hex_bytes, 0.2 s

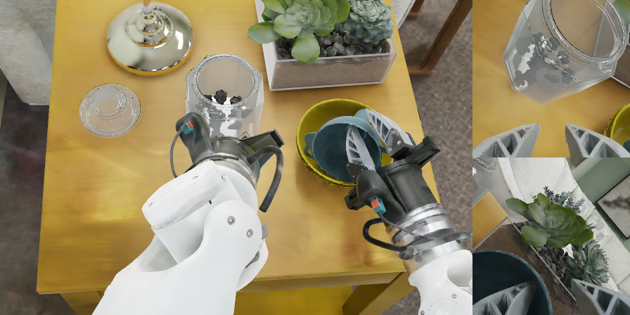R 222 711 410, -30 11 95, 59 -76 27, 34. L 36 708 359, 10 75 65, 81 -44 38, 19. Camera 835, 5 89 44, 100 -6 0

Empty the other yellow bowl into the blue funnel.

7FF7FE801800800800AB0800800800800800800D08
